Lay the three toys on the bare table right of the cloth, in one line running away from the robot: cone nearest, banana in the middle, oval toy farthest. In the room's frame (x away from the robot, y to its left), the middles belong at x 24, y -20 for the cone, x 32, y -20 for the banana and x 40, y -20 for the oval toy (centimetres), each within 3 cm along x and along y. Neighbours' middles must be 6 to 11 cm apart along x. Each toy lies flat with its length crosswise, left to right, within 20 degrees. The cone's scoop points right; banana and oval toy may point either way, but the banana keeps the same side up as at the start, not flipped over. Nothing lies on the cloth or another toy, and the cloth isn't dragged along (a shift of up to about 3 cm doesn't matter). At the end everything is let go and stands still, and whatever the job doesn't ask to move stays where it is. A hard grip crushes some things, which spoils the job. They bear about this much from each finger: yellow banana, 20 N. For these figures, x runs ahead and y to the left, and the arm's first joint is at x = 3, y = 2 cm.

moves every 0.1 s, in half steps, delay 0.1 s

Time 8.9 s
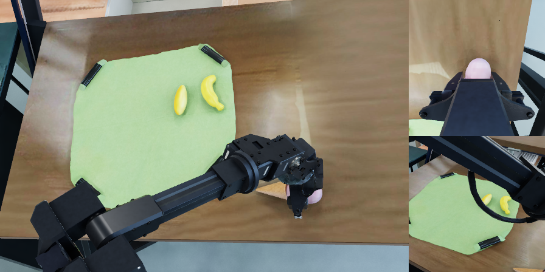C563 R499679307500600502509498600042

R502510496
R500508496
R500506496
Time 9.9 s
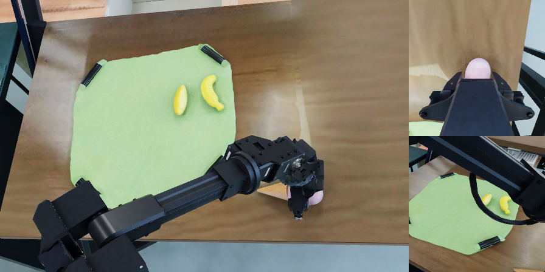C563 R499680306500600502511498599049

R500490500
R499474502
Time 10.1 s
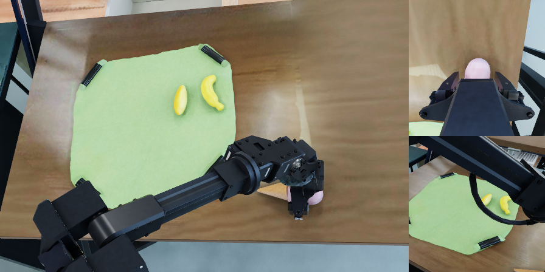C563 R499680306500600502511498599055

R498458504
R487450521502514501500
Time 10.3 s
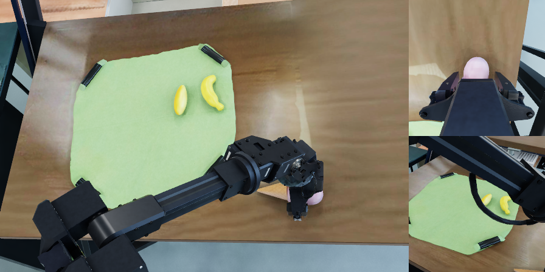C563 R498680306499600501511499599055

R478444541503526497500
R469454558503530497500
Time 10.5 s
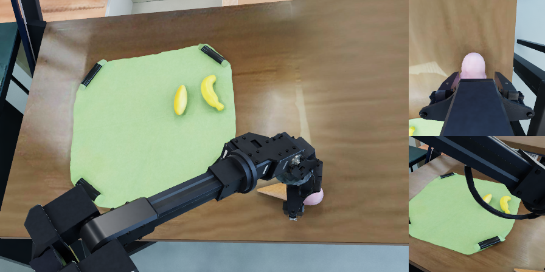C563 R497675306497600499521501598055

R458464569503528497500
R454476572501528498495
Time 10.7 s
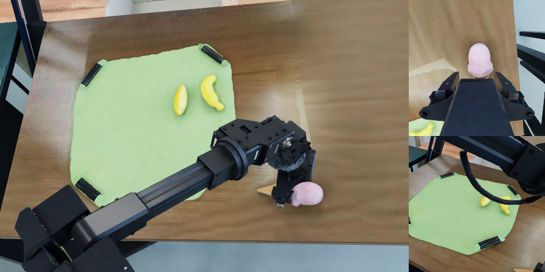C563 R495672310498600500535501594055

R452482571501528498495
R450488570503526499494
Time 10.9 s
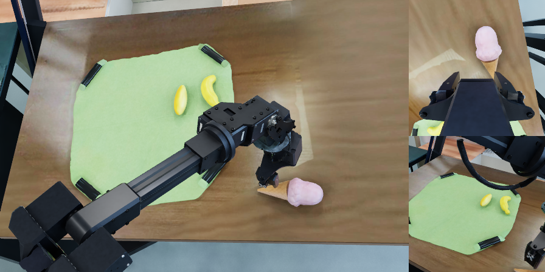C563 R491670317499600501547499588052

R449494568500526500500
R449496568499528502500
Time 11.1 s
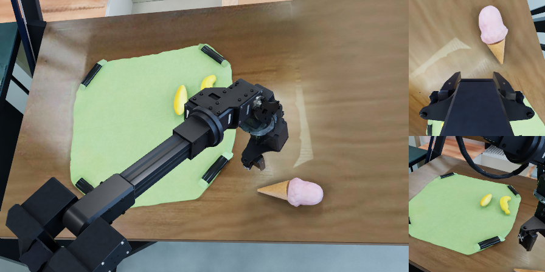C563 R487669323500600502558499581049

R449496569499528502500
R449498569500528500500
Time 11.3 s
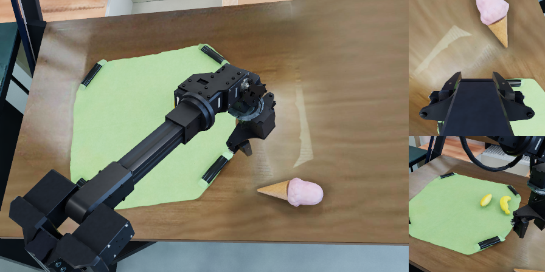C563 R483669328500600501568499573048

R447498569500528500500
R446498566499528502500
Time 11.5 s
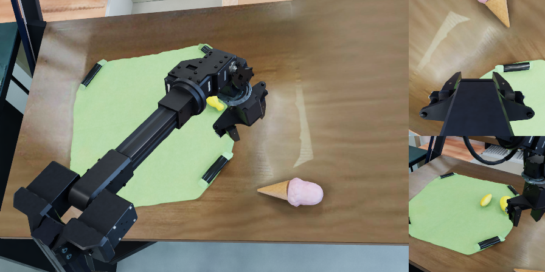C563 R480669334501600501577499563048

R446496566501528503500
R450498561501526503500
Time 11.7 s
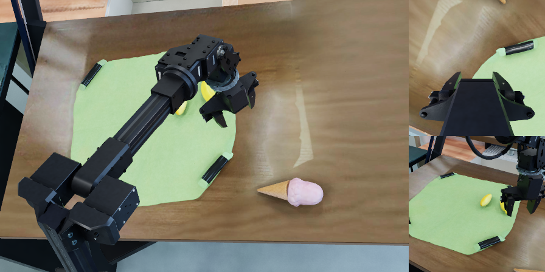C563 R476669340501600501585499553048

R456498553499520502500
R460498544499516502500
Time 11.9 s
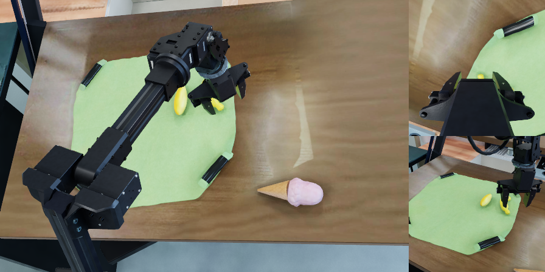C563 R472669346500600501590499543048

R471496527501508503500
R477496523501506503500
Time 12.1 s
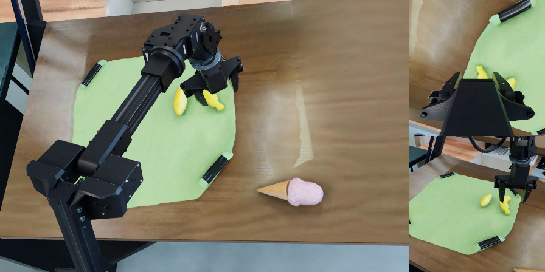C563 R470669349500600501593499538048

R479494524500508500500
R477496523500508500500
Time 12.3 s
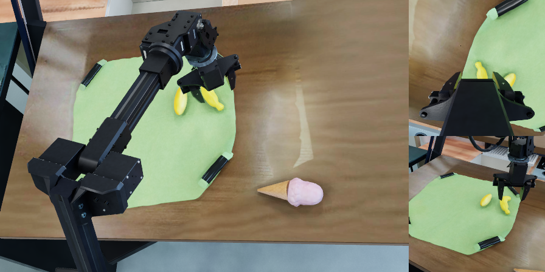C563 R469669351500600501594499534048

R476496520499506502500
R480494517499504502500
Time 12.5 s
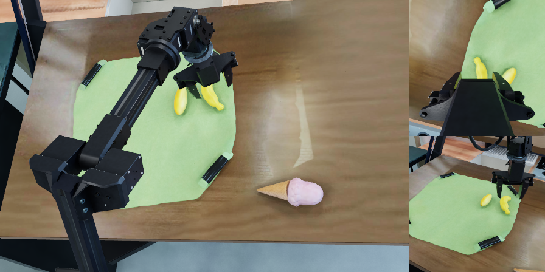C563 R468669352500600501595499531048

R482494516501504503500
R482494516501506503500
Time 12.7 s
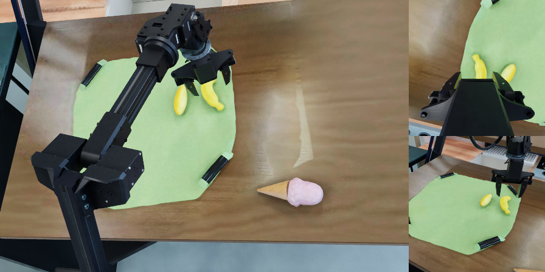C563 R467669354500600501596499529048

R480494516500506500500
R482496512
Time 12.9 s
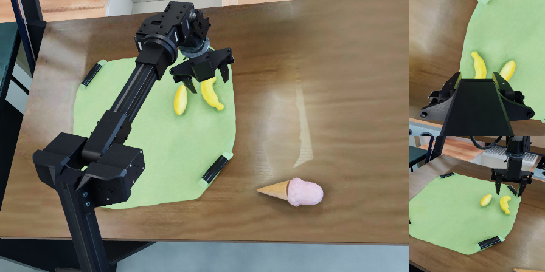C563 R466669355500600501597500525048

R486494507
R490494504
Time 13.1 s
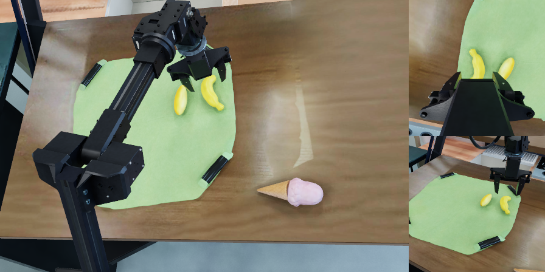C563 R465669356500600501597499525048

R491494505
R492494503
R491494505
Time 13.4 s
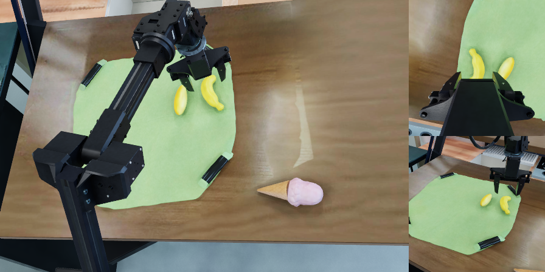C563 R465669356500600501597500525048

R494496504
R495496502
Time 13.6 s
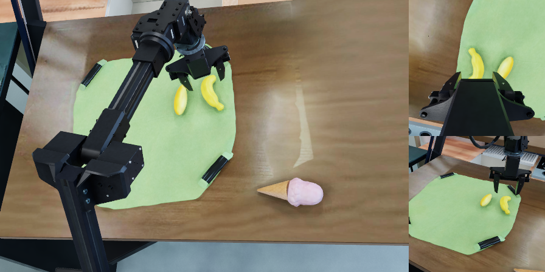C563 R465669356500600501597500525048

hold
hold
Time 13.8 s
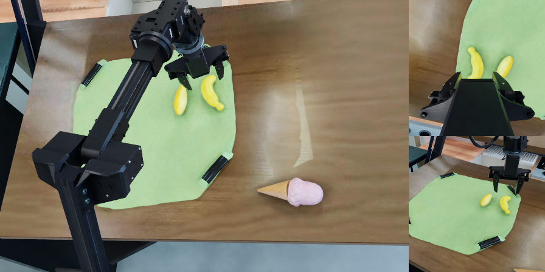C563 R464669356500600501597500526048

hold
R501524498
R505548498
R504556500
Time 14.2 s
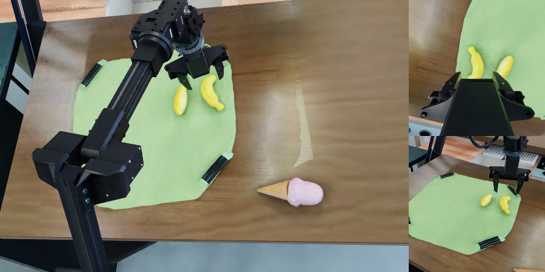C563 R464670357501600502597499526048

R501560494
R502544494499500502495
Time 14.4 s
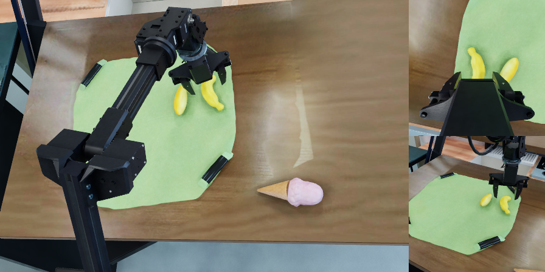C563 R464675357500600502597499526048

R502530496499500502495
R503516497500500500490
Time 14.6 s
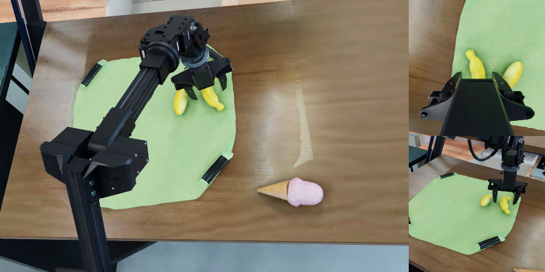C563 R464679357500600502597500526045

R502510496500500500490
R502506496500500500490
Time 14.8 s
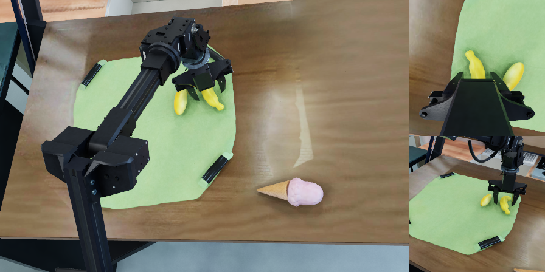C563 R464679357500600502597500526038

R503506497500500500490
R503506497500500500490
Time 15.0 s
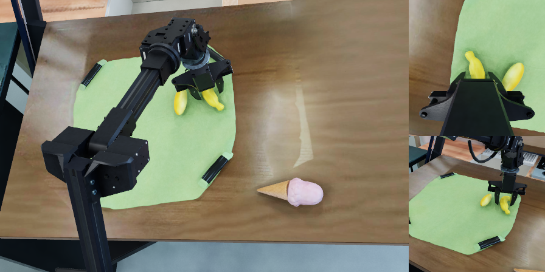C563 R464680357500600502597500526033

R503506497500500500490
R503504499500500500490
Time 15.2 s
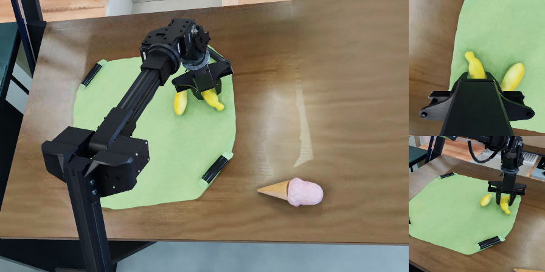C563 R464680357500600502597500526025

R503502499500500500490
R502502501500500500495
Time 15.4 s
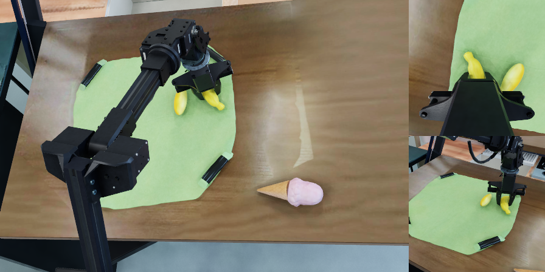C563 R464680357500600502597500526023

R500502500500500500495
R500480500500500500495
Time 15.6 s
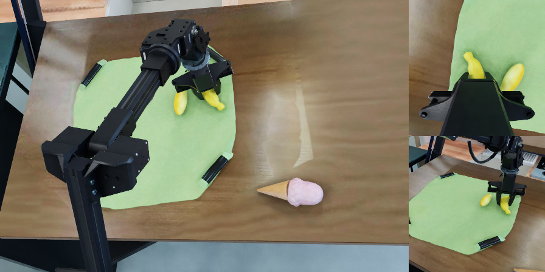C563 R464680357500600502597500526023

R502462501500500500505
R499440502
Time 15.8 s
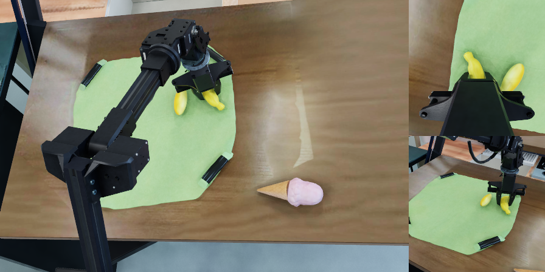C563 R464680356500600501597500526023

R500422500
R502438505
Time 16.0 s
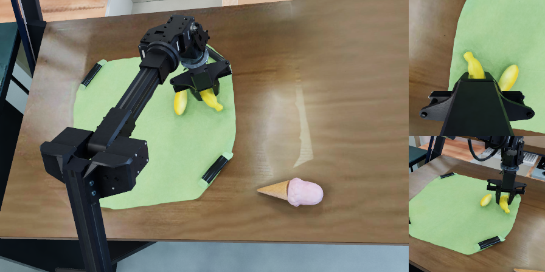C563 R464676355499600498597502526023

R502468505
R500486500
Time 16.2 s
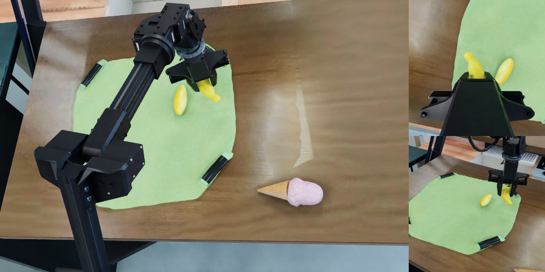C563 R464671356499600500597501526023

R499488502
R499488502
R500488500
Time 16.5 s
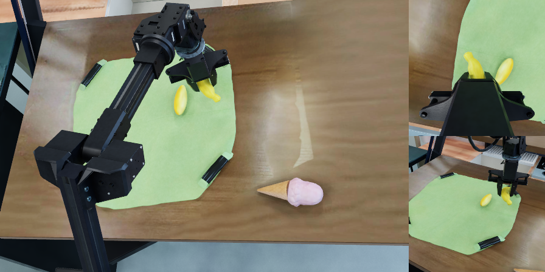C563 R464671356499600500597501526023

R500490500
R501490503
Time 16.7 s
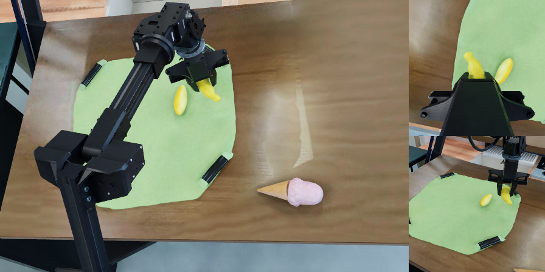C563 R464671356499600500597501526023

R500496500
hold
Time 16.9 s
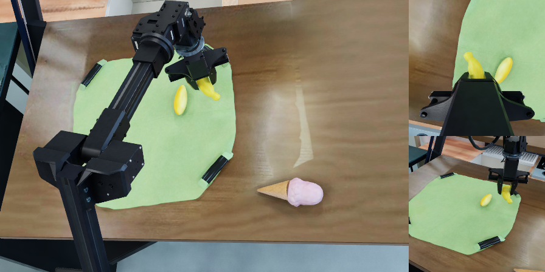C563 R464670356499600500597501526023

hold
hold
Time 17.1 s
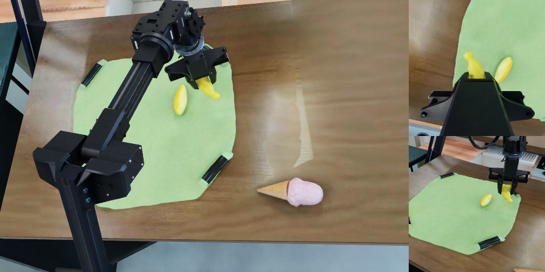C563 R464670356500600500597500526023

hold
R514502488500486500500
R525502476500470500500
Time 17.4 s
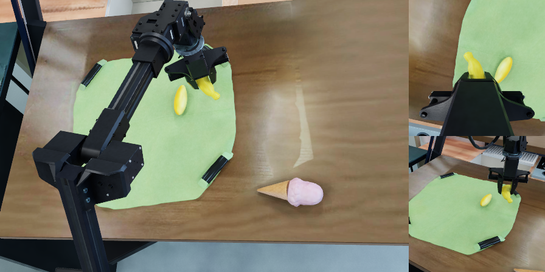C563 R464670356499600501596500529023

R534500467500466500500
R544502462500468500500
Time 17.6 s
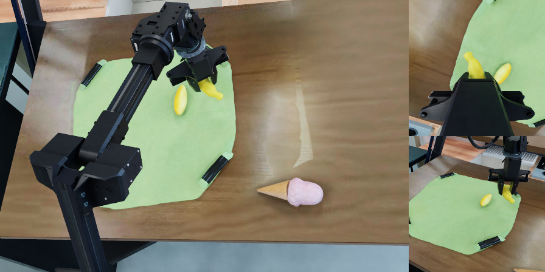C563 R465669354498600500591501542023

R550502460501470498500
R550504460501470498500
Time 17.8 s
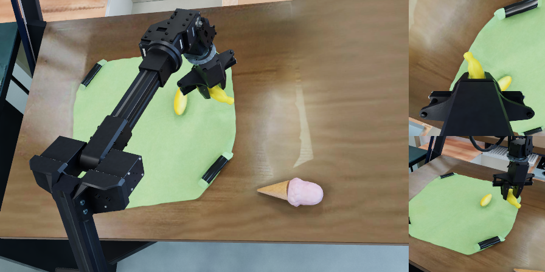C563 R469670350498600500584502554023

R550502458501468498500
R549502458501468498500
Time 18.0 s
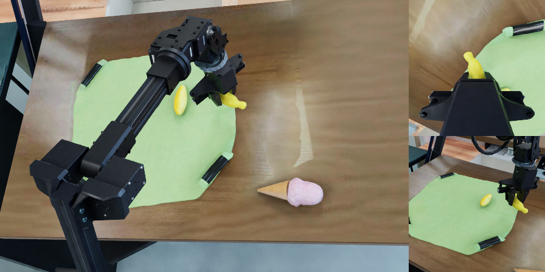C563 R473670347498600500576502565023

R549502458503470499500
R548502459501470498500
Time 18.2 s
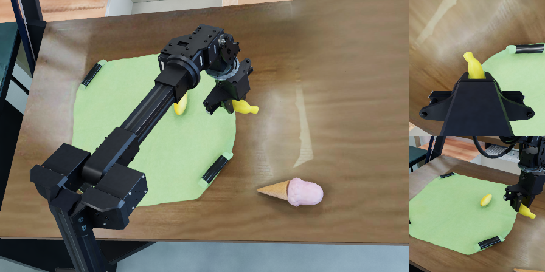C563 R477670343498600501567501575023

R548502459501470498500
R548504459501470498500
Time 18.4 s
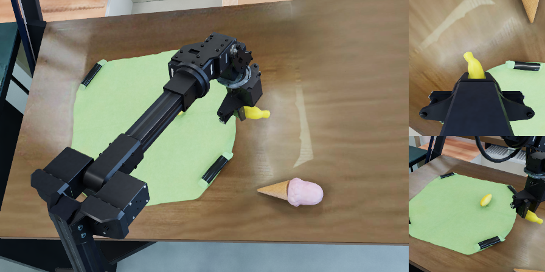C563 R480670340497600501559501581023

R549506458501470498500
R549508458501470498500
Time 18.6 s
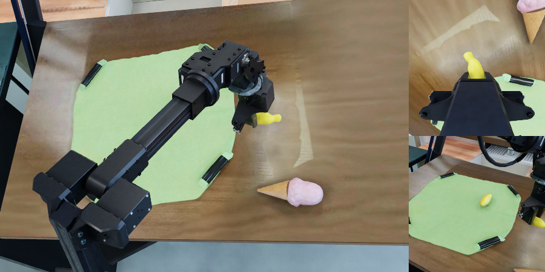C563 R485670336497600501545500589023

R547514457501468498500
R544518458501470498500
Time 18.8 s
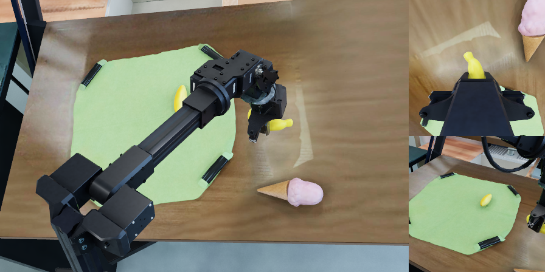C563 R488671333497600501536500593023

R530512471499486497500
R523518477499488497500
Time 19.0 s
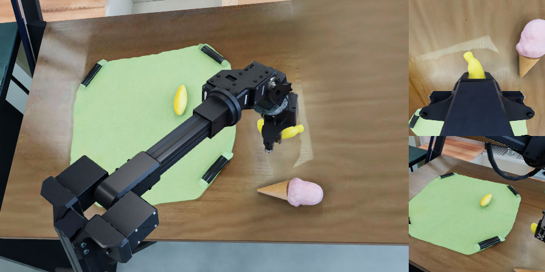C563 R492673329498600501523499597023

R521524481501478498500
R519524480500482500500
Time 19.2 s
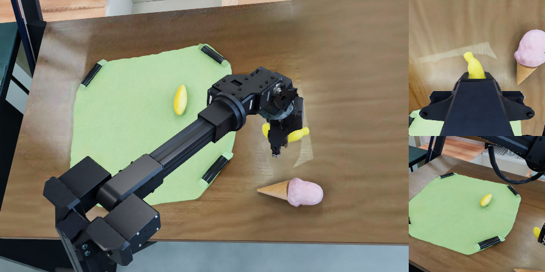C563 R494674328499600502515498599023

R515520485497492501500
R509520489498496499500
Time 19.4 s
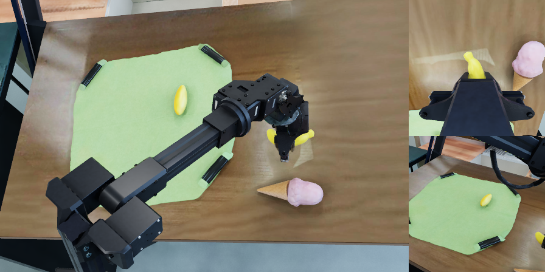C563 R496674326499600502510498600023

R505526493
R503526493
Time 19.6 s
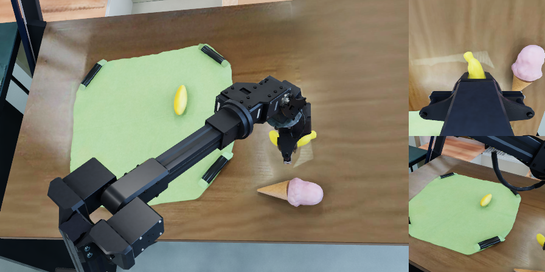C563 R497675326500600503508497600023

R503526493497498501500
R503526493
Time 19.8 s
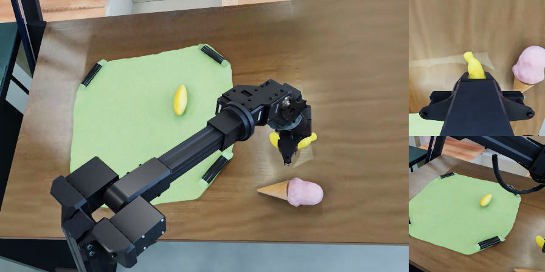C563 R497677326500600503508497600023

R503526493497498501500
R503520493
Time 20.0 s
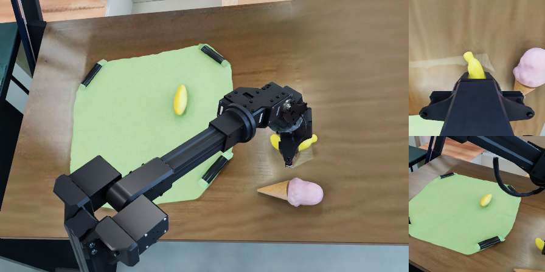C563 R497678326500600503507497600023

R502516494
R502512494
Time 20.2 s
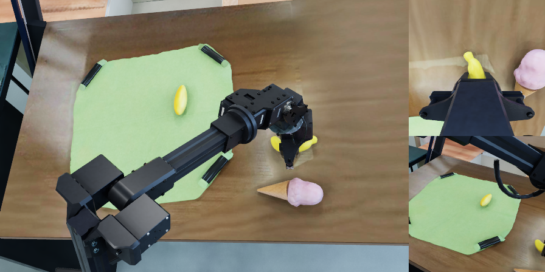C563 R497679326500600503506497600023

R502510494
R502510494
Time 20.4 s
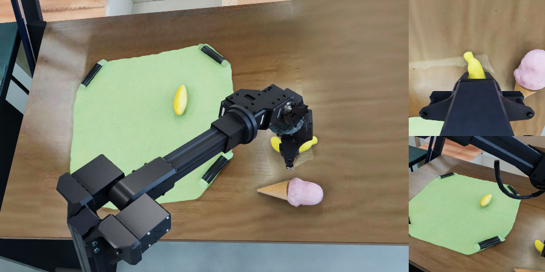C563 R497679326500600503506498600023

R502510494
R502508496
